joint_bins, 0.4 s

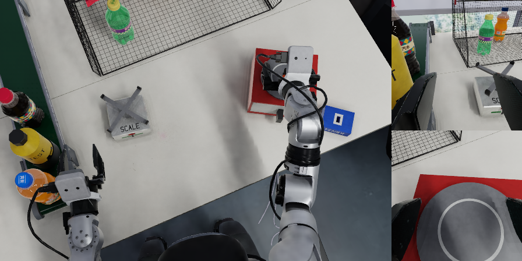R joints -49 -25 -23 8 15 71 -3, 416 -296 113, 80 -21 -56, -27 -96 -3, 82. L joints -4 22 17 -51 -32 52 8, 316 182 170, 99 -7 -11, -7 -100 -1, 54. Camera 78 4 941, 28 -7 -96, -25 -97 0

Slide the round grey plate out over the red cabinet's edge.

117 128 127 148 122 122 121 255 129 129 127 128 127 127 129 168
